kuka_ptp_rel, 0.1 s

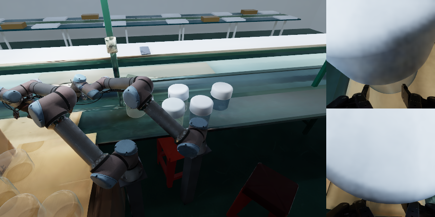R joints 129 -35 49 -130 -74 142, 593 514 122, 14 47 -87, 98 -16 8, 61. L joints 126 -40 48 -86 -119 -37, 615 686 130, 14 -49 -86, -96 16 -25, 60. Camera -662 319 969, 72 -33 -61, -41 -91 0

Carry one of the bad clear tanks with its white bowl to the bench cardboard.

R: PTP_REL {A1 0.06, A2 1.07, A3 -2.02, A4 1.14, A5 0.22, A6 -0.49}
R: GRIP(59.6)
L: PTP_REL {A1 0.22, A2 0.60, A3 -1.05, A4 0.43, A5 0.07, A6 -0.39}
L: GRIP(60.3)
